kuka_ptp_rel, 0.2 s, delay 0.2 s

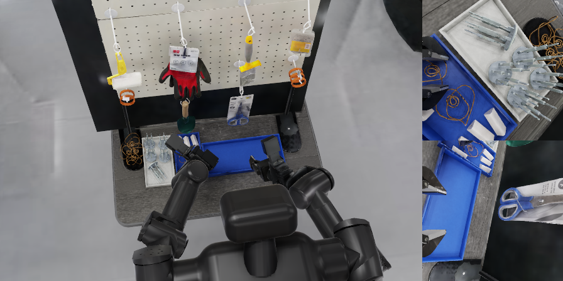R joints -1 -18 19 -118 -32 58 -21, 471 -127 152, 73 19 -66, 25 -97 0, 51. L joints -32 1 -34 -51 81 9 72, 519 122 22, 25 28 -93, 74 -67 0, 35. Camera -262 144 1761, 45 -6 -89, -14 -99 0

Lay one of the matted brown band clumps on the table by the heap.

R: GRIP(50.3)
L: PTP_REL {A1 0.86, A2 5.51, A3 -4.43, A4 -10.22, A5 6.91, A6 -1.57, A7 6.70}
L: GRIP(0.0)
